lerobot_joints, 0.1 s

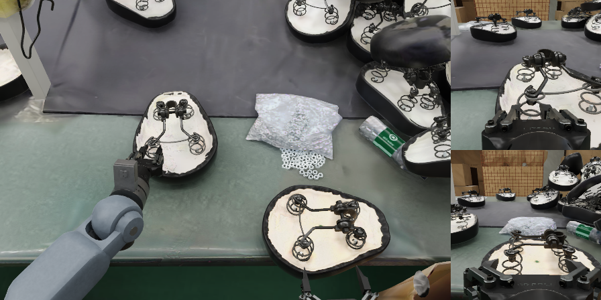R joints -98 81 33 128 8 -14 -4, 418 -207 128, 95 14 -28, 14 -99 -1, 103. L joints 32 -57 12 -85 -56 19 -32, 706 224 71, 90 1 -44, 0 -100 0, 32. Camera 137 -25 944, 55 6 -83, 11 -99 0
{"right_j1.pos": -98.0, "right_j2.pos": 80.8, "right_j3.pos": 32.7, "right_j4.pos": 127.9, "right_j5.pos": 8.2, "right_j6.pos": -14.4, "right_j7.pos": -4.2, "right_grip.pos": 100, "left_j1.pos": 31.6, "left_j2.pos": -56.6, "left_j3.pos": 11.6, "left_j4.pos": -84.6, "left_j5.pos": -55.9, "left_j6.pos": 19.2, "left_j7.pos": -32.3, "left_grip.pos": 31}

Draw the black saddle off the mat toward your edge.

{"right_j1.pos": -98.0, "right_j2.pos": 80.8, "right_j3.pos": 32.7, "right_j4.pos": 127.9, "right_j5.pos": 8.2, "right_j6.pos": -14.4, "right_j7.pos": -4.2, "right_grip.pos": 100, "left_j1.pos": 31.9, "left_j2.pos": -56.6, "left_j3.pos": 11.7, "left_j4.pos": -84.7, "left_j5.pos": -55.6, "left_j6.pos": 18.6, "left_j7.pos": -32.3, "left_grip.pos": 64}
